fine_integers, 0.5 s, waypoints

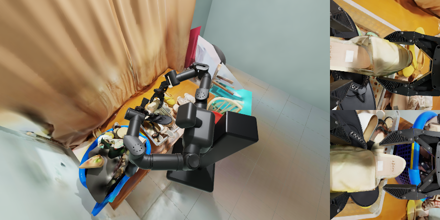R 396 -209 249, 24 63 -74, 95 -31 5, 82. L 414 -139 257, -11 -58 -81, -98 21 -2, 91. Camera 95 383 1259, 16 -50 -85, -95 -30 0
39628,-20927,24899,-20958,-15631,-8636,8230,41382,-13924,25734,16309,-20343,5516,9068

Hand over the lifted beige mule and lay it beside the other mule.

39859,-23595,24935,-22007,-14449,-9007,4128,42093,-11069,28957,16462,-20311,5452,9400
